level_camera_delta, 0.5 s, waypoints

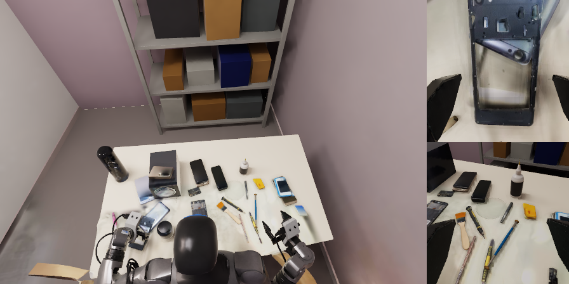R 206 935 290, -46 27 85, 89 3 46, 82. L -356 1090 280, 10 94 32, 96 -1 -27, 82. Camera 1135, -2 82 57, 100 3 0

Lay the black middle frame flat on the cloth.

L501515505500500500500
